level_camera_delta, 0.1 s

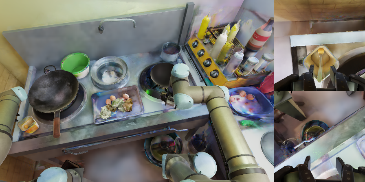R 184 851 477, 0 100 0, -92 0 39, 54. L -775 912 434, 0 100 -1, -12 1 99, 35. Camera 1085, -2 83 56, 100 2 0

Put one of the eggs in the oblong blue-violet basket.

R426500526500490500501 L500500500500500500499
